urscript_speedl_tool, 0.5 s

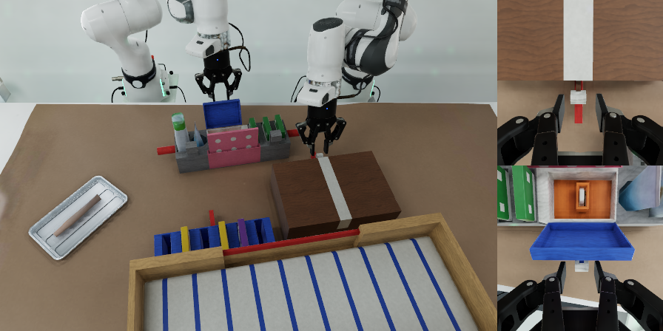R -83 731 810, 5 98 -22, -98 1 -18, 40. L 203 763 635, 6 94 -33, -99 0 -17, 38. Camera 860, 0 80 60, 100 0 0

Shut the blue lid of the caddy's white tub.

speedl(in_tool([0.000, -0.001, 0.000, 0.01, 0.01, 0.00]), a=5) # right
rq_move(139) # right
speedl(in_tool([-0.029, -0.001, 0.038, 0.00, -0.01, -0.01]), a=5) # left
rq_move(23) # left
